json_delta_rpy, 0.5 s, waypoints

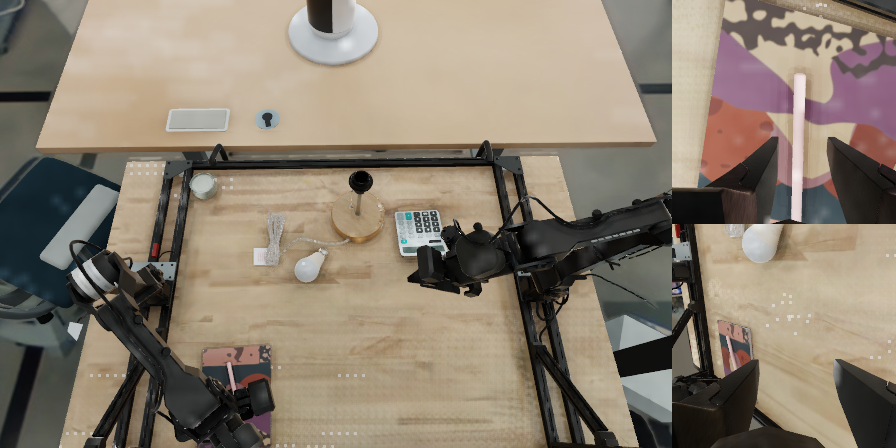R -33 -147 199, 1 72 -70, 0 -70 -72, 40. L -265 238 69, -3 -2 -100, -30 95 0, 25. Camera -297 18 1031, 43 0 -90, -1 -100 -1

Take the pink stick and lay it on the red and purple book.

{"right": {"position": {"x": 0.2, "y": -0.1, "z": -0.1}}, "left": {"position": {"x": 1.9, "y": 0.2, "z": 56.6}, "rotation": {"roll": 0.1, "pitch": -0.2, "yaw": 0.0}}}
